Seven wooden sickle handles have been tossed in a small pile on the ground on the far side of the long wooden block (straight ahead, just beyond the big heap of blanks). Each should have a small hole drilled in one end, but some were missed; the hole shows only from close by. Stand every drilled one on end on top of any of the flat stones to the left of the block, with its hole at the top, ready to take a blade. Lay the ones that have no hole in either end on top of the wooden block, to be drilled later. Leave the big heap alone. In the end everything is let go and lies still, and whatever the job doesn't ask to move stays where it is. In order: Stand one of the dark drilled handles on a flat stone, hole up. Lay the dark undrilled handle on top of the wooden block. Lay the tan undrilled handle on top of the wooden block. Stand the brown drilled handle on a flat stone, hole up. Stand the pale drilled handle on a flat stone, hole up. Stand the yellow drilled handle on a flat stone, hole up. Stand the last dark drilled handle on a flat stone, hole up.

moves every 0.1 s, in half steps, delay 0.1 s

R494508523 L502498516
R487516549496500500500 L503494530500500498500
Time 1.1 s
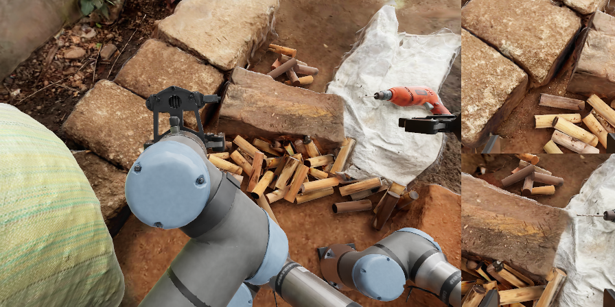C573 R621624308493587549599499515088 L487628292496588548599498513087

R476532596494500501494 L506488561501500494500
R467544633490500501494 L508482587501500492500
R459554669488500501490 L511478616501500490492
R453562690488502501490 L513474638501500488492
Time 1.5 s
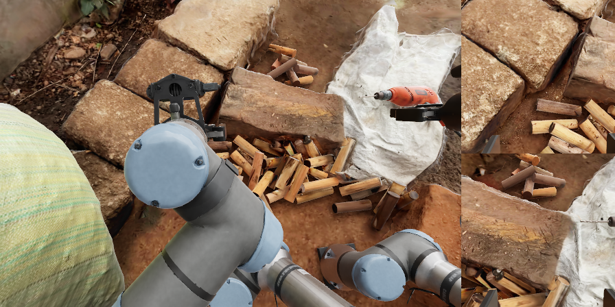C573 R617628320493588546599500515083 L488627300498588548599496513087

R450568704486502501491 L515472654501500488488
R449570712486502501493 L516470664501500486489
R449572716486502501492 L518470669501500486492
R449572716486500503492 L518470669501500486493
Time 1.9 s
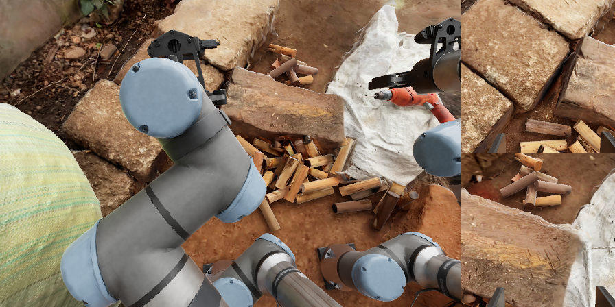C573 R611636345493591541599501514074 L490623318503588548599490512076

R449574716486500503492 L516472660501500486493
R449574716486500503492 L515474650503498488493
R450570702486500501492 L515476634503498488495
R453566690488502501493 L512478622503500490495
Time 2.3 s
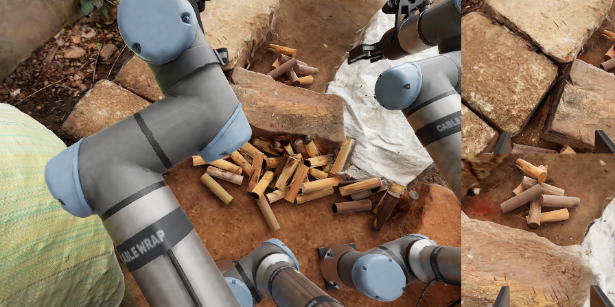C573 R605645371492593535599503514067 L492620337507587549598485513069

R460558665488502501494 L512482604501500492500
R466550645490502501495 L509484589501500492500
R473540616492500501500 L507488571
R479532592494500499500 L506490557
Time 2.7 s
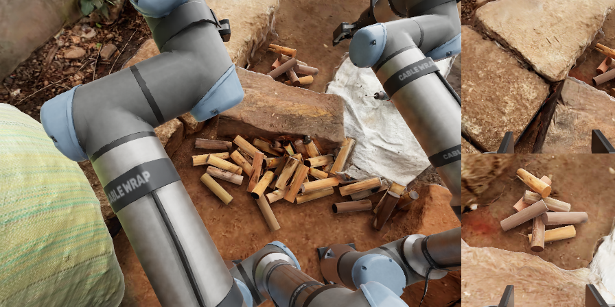C573 R600651390492595531599504513062 L493618349510586549597481513067

R486522561 L504494539
R490514537 L504496524
R496508520 L501498512
R497504510 L501498506
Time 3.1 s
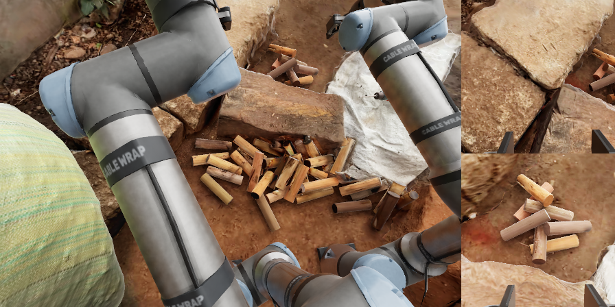C573 R598654397493595529599504513061 L493617354511586549597480513067

R499502506
hold
hold
hold
